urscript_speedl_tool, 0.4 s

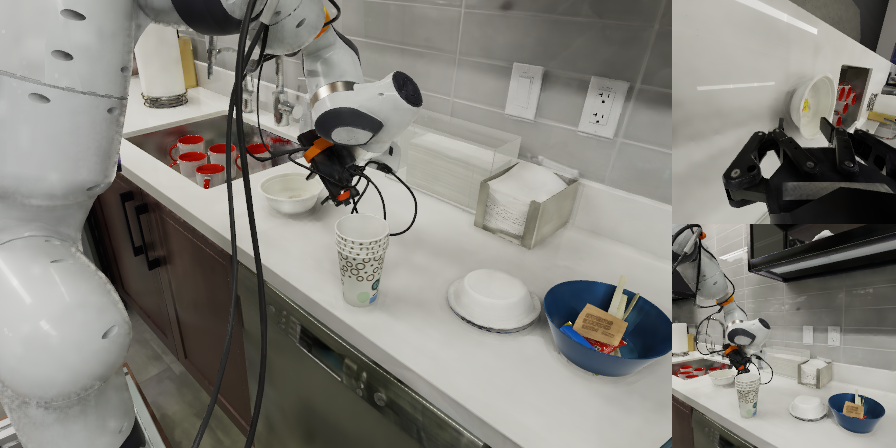R -38 461 949, -44 76 48, -52 -65 55, 61. Camera 539, 0 50 87, 100 0 0

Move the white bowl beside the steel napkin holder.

speedl(in_tool([0.002, 0.000, 0.073, 0.00, 0.00, 0.01]), a=5)
rq_move(163)
